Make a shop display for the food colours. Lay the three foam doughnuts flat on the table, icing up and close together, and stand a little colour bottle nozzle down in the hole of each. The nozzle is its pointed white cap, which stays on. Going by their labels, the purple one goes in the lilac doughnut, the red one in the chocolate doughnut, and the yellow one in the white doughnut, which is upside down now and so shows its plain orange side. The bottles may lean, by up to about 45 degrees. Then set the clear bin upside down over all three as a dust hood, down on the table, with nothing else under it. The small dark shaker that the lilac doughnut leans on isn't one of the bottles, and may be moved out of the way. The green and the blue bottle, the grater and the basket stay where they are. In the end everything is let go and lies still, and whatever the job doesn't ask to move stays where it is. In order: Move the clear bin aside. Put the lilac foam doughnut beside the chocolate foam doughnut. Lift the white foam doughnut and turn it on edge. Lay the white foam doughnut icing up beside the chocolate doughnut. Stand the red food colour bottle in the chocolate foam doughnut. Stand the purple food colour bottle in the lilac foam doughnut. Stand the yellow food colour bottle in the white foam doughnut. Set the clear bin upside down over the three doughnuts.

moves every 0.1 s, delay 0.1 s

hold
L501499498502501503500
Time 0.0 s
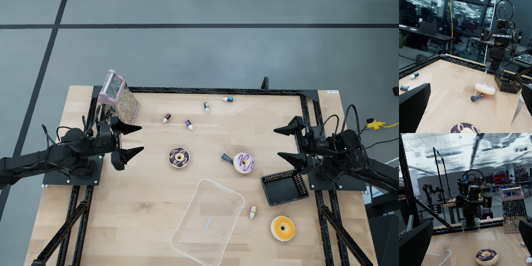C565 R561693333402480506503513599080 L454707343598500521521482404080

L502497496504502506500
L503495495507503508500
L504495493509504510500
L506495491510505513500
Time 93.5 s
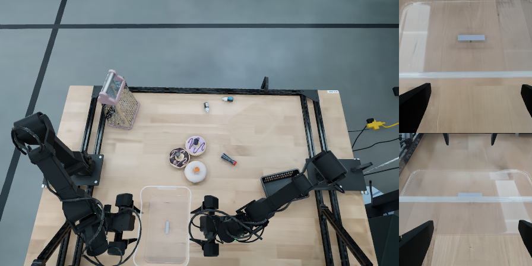C565 R492742275413550504503496600079 L453741276565576497494502400079

R498476501497501503500 L513478499498499497500
R498477501497501503500 L513478500498499497500
R497480501497501503500 L512483501498498497500
R498481503491500503500 L513483502493498497500
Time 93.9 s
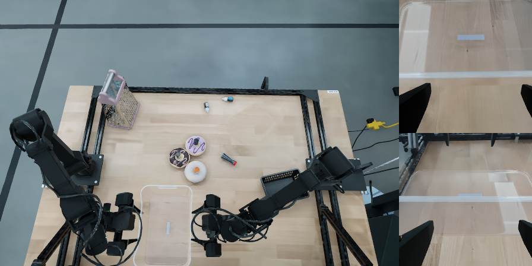C565 R494737275413550503503498600079 L454736275565576495493500400079

R500481503486500503500 L515481501487498497500
R499483503487501502500 L514483501488499497500
R500483504487501502500 L515483503488499496500
R501482506485501503500 L515482506486499496500
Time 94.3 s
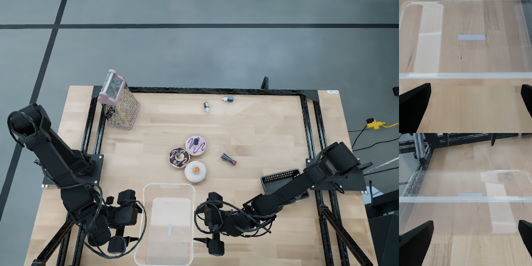C565 R496733275413550496503514599079 L457732276564575484494485401079

R500484506487501503500 L514484505487498497500
R500483506487501503500 L514484505487498497500
R502482508485501503500 L516483506486498496500
R501483507486501503500 L515485506487499496500
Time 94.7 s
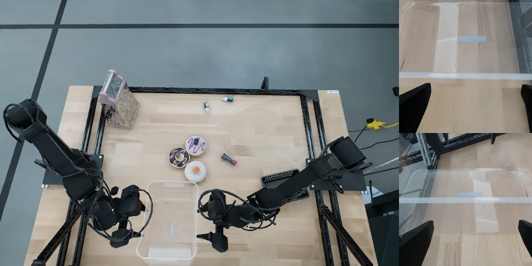C565 R499730276413548486503533594079 L460729278564571471496466406079

R502484508486501503500 L515484507487499497500
R502483509485501503500 L515483509486498497500
R501484509487501503500 L515484508488498497500
R502484509487502504500 L515485509488497495500
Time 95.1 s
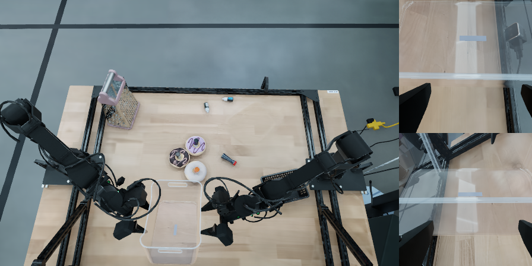C565 R502728278413545478503549587079 L463726279563566459496450414079

R503483511485503505500 L516484511486496494500
R501485510488503505500 L514485509488496494500
R501485511487504506500 L514485509488494493500
R502485512486506507500 L515484512486492491500
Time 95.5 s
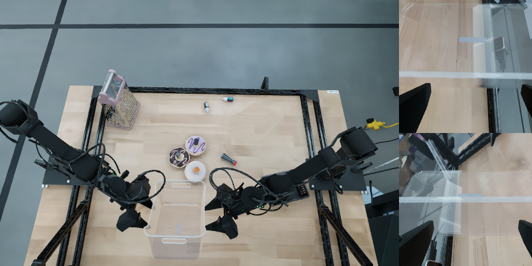C565 R505725280411538473503563578079 L466724281567556451497437423079

R500486510489505506500 L513487511489493492500
R500486510489506506500 L513486511489493492500
R501486513486507506500 L514486514487491492500
R500488510489506505500 L513487511490492493500
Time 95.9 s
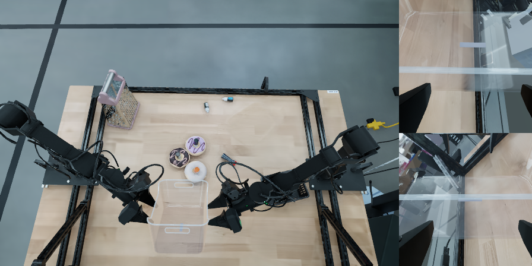C565 R507722282408528473503575566079 L468722284574542447497424435079

R500488512489506505500 L514487511489491494500
R501487515486508506500 L515488515486490493500
R504488516483509506500 L516487517483488493500
R503488517483509506500 L516488517483488493500
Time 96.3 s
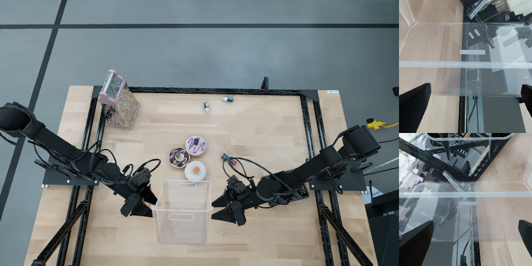C565 R510719286405518476503586551079 L470719287581527449497414450079

R503490516483509505500 L516490517483488494500
R504491516483509504500 L515492517483487495500
R503492515482509503500 L514492517483487496500
R503493515482510503500 L513493517483487496500
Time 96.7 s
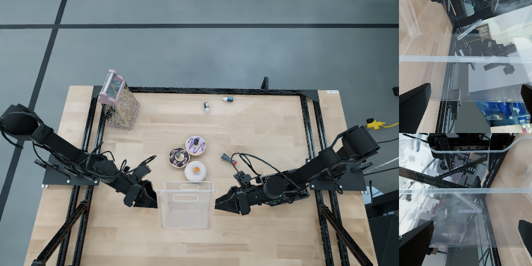C565 R513717291402508484503595530079 L473717291589512457498405470079

R502494515483510503500 L512495517483487497500
R502495516483509502500 L512497517483487498500
R500495516483509501500 L510497517483487499500
R500495515483509501500 L510498517483488499500
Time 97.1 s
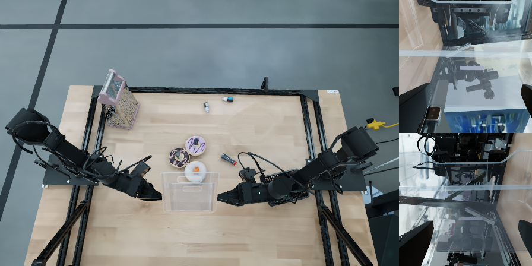C565 R515716296400503495503600507079 L475716296595501470499400492079

R500497515483509501500 L509498516483488500500
R500498515483508500500 L509500517483488501500
R499497515483508499500 L508499516482488502500
R498497513483507499500 L507500516483488502500
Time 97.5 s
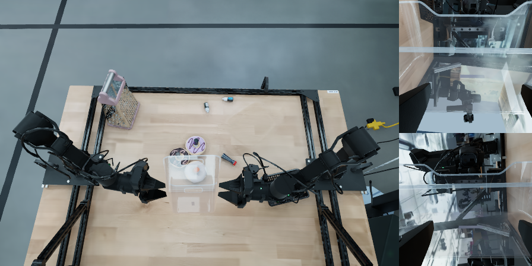C565 R516716303400504508503599483079 L477716302599498486500401515079

R497497513483507499500 L506500515483489502500
R496497514483507499500 L504500515483490503500
R495496514483507498500 L503499514483491504500
R494496514483507498500 L502498513483491504500
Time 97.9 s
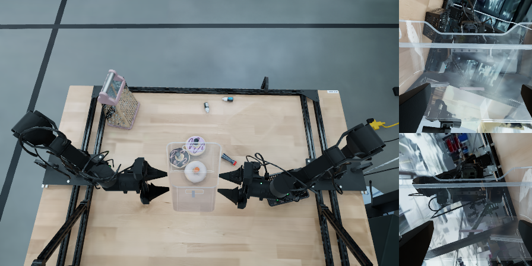C565 R517717308402509517502592461079 L477717309600502504501407538079

R493497515483507497500 L501499512483492504500
R493496515483507497500 L500498511483492504500
R492495514483506497500 L500498512483493505500
R492495513483505497500 L500499513484493506500
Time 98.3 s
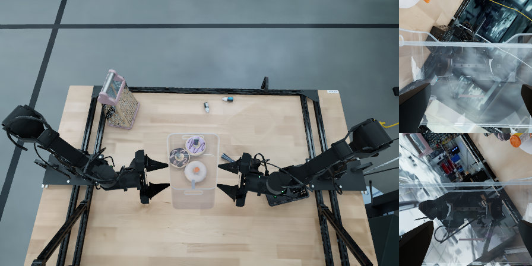C565 R516719315405520525502581442079 L476718314598512515501418557079

R493494508489502499500 L501498508490496503500
R492493507489502499500 L500497506490497503500
R492493509486503498500 L500498509487496505500
R492493506489502499500 L501497507489497504500
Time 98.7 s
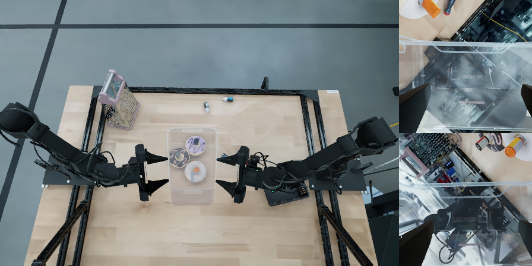C565 R516720319408530527502570429079 L475718318595522521502428570079

R492493506489502499500 L500498506490498504500
R491492509487502498500 L500496509487497504500
R491493507489501499500 L501496507489497503500
R490493507489501499500 L501497506489498504500
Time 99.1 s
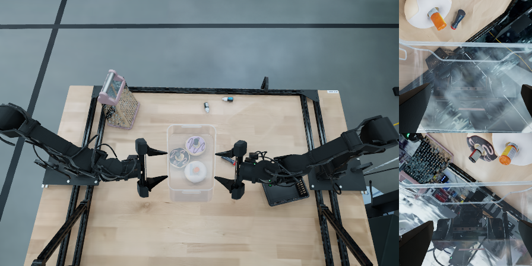C565 R515721323411538526501559419079 L474719322592533523502440580079

R490492509487502499500 L501496508487499504500
R490491507488501500500 L501495507489499503500
R489492507489500501500 L501497507489500501500
R490493510487499502500 L501496508487501499500
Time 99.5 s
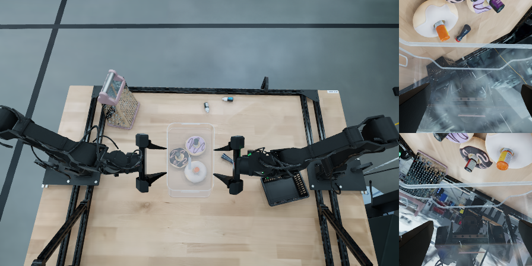C565 R514722327414545523501547412079 L473720326588542521503451587079

R489492509487499503500 L501496508487501498500
R489492509486499503500 L500496508487502498500
R489492510486499503500 L501497510486502497500
R489492510487499504500 L501496509487501497500
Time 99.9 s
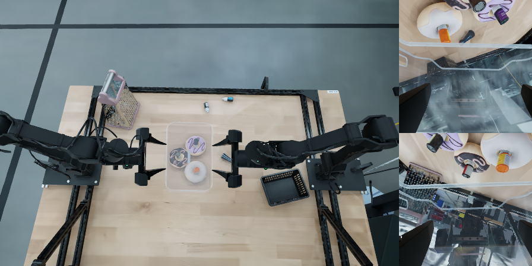C565 R513724331414550514501528404079 L472722331588547513503469595079

R490493509488499504500 L501497507489501498500
R490492509489499504500 L501496508489501498500
R490492508489500504500 L502496508489502497500
R491491506491500504500 L502496506492501497500
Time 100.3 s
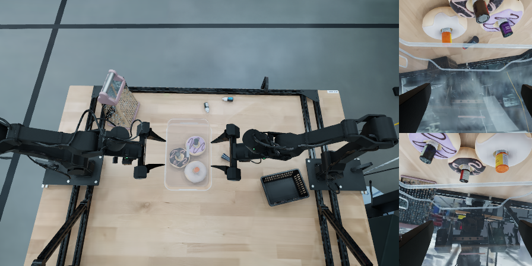C565 R512726334414551506500512401079 L471723334587549505503485599079

R492492506494500504500 L502496505495501497500
R492492506496500504500 L502496504496501497500
R492492506497500503500 L502497505497501498500
R492492505497500504500 L503496504497501498500
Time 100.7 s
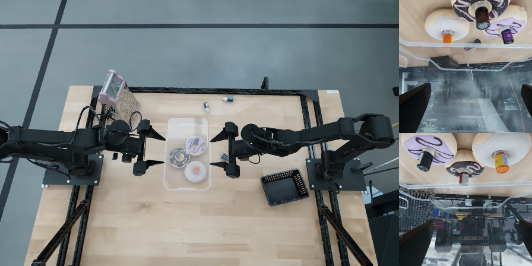C565 R512727335414551502500505400079 L470725336587549501503492600079

R492491505498500504500 L503496504498500497500
R493492504498500504500 L503495504498500497500
R493491505498500504500 L503495504498500497500
R493492504498500503500 L504493504498501497500
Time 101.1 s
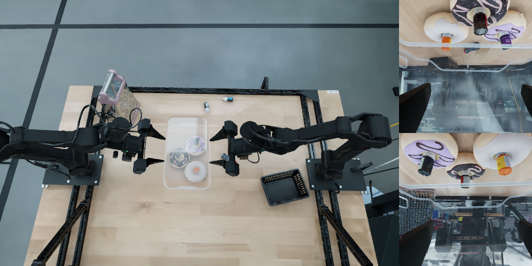C565 R511728337414551500500501400079 L470726337587549499503496600079

R493491503499500504500 L504494503499501497500
R493491503499500504500 L504494503
R494493504500500504500 L503495502
R493493504500500504500 L504495502
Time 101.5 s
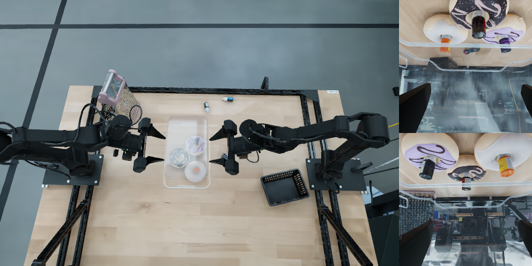C565 R511729338414551499500499400079 L470728338587549498503498600079

R493493503501500503500 L504496503
R493493503501500503500 L504495503
R493492503501500504500 L504495502
R493493503500500504500 L504495502
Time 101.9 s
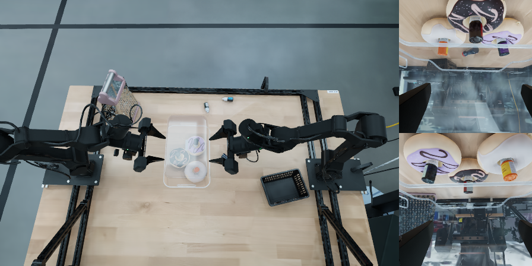C565 R511731339414551500500499400079 L470729339587549498503498600079

R494491502500500504500 L504494502
R494489501501500504500 L504492501
R494488501501500504500 L504491500
R494489501500500504500 L504491500
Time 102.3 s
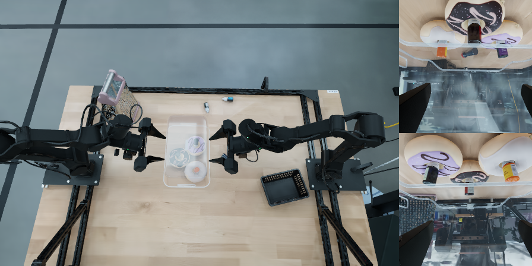C565 R511732339414551499500499400079 L470730339587549498503498600079

R493488501500500504500 L504491500
R494488501501500504500 L504491500
R494489501501500504500 L504491501
R494488501501500504500 L504490501
R494489501500500503500 L504491500
R494489501500500503500 L504491500
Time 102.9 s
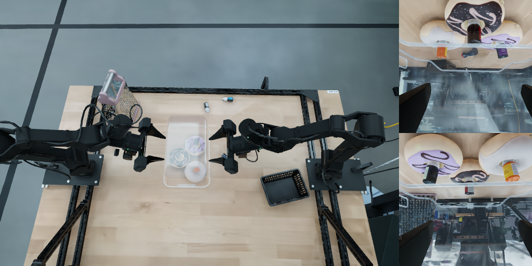C565 R511732339414551499500499400079 L470730339587549498503498600079

R494488500501500504500 L504491500
R494488500501500504500 L505490500
R494489501500500504500 L504491501
R494489501500500504500 L504491501
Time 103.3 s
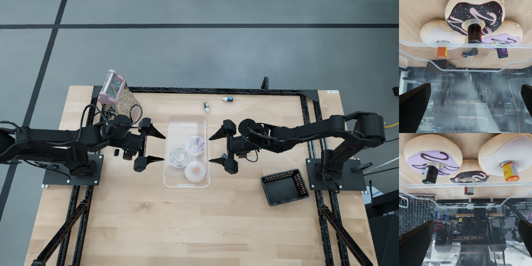C565 R511732339414551499500499400079 L470730339587549498503498600079

R494489501501500504500 L504491500
R494489500501500503500 L504491500
R494489500500500503500 L504492500
R494488501500500504500 L504491500
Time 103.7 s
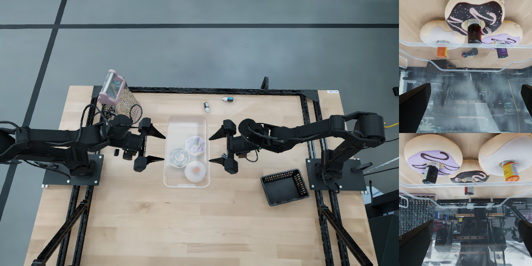C565 R511732339414551499500499400079 L470730339587549498503498600079

R494488501501500504500 L504491500
R494489500501500504500 L504490501
R494488500501500504500 L505491501
R494495501501500504500 L505497501
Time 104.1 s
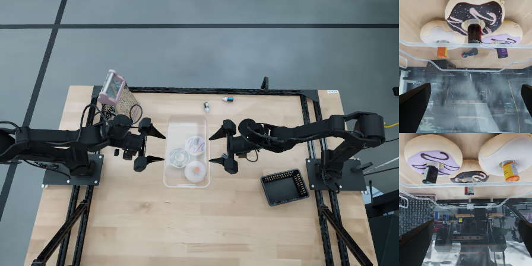C565 R511732339414551499500499400079 L470730339587549498503498600079

R494500501500500504500 L505502501
R494503501500501504500 L505505501
R494503501501500504500 L505505502
R494503501501500503500 L505505501
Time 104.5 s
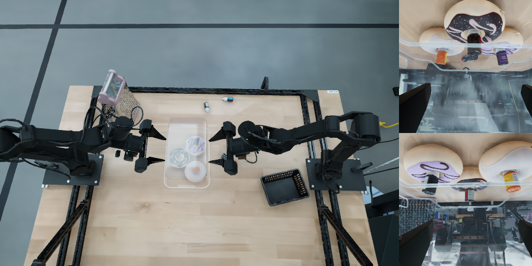C565 R511737339414551500500499400079 L470735339587549498503499600079

R494503502501500503500 L505505502
R494503501501500504500 L505506501
R494504501501500504500 L505505501
R495502501500500504500 L504503501
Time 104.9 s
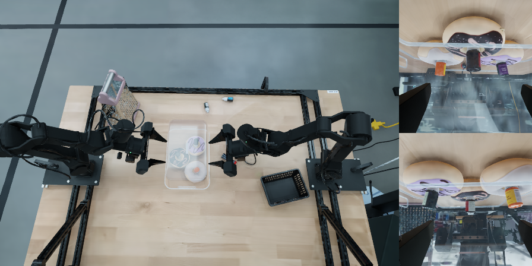C565 R511742339414551500500500400079 L470740340587549498503498600079

R496500501500500503500 L504502501
R498500501501500503500 L503502501
R499502501501501503500 L501504500
R502504500500500503500 L497505500
